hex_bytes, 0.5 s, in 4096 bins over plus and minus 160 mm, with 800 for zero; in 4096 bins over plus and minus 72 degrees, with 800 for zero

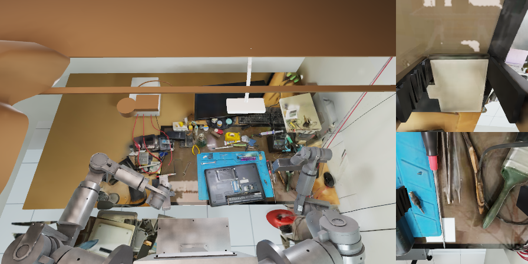R 529 1179 357, 2 100 -1, 100 -2 4, 96. L -174 1258 215, -14 99 -3, 17 0 -98, 51. Camera 1269, 2 89 46, 100 -2 0

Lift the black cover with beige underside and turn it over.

8008008008008008000007F380878A800800800815
